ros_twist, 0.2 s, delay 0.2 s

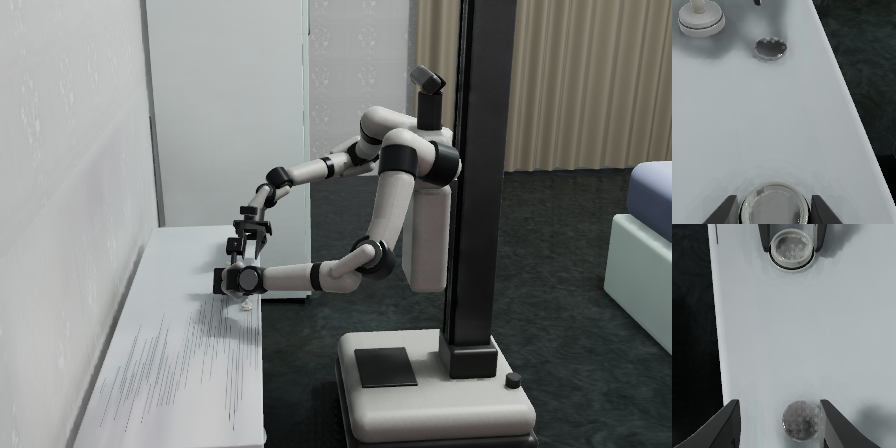R 487 -106 41, 11 73 -67, 99 -14 1, 31. L 511 10 11, -12 -89 -45, -99 14 -1, 28. Base. Camera 415 1811 826, -8 -94 -34, -100 9 0

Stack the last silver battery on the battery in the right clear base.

right_twist: {linear: {x: -0.009, y: -0.017, z: -0.008}, angular: {x: -0.01, y: 0.02, z: 0.00}}
right_gripper: {position: 0.033}
left_twist: {linear: {x: 0.000, y: 0.000, z: 0.000}, angular: {x: 0.00, y: 0.00, z: 0.00}}
left_gripper: {position: 0.024}
cmd_vel: {linear: {x: 0.000, y: 0.000}, angular: {z: 0.00}}
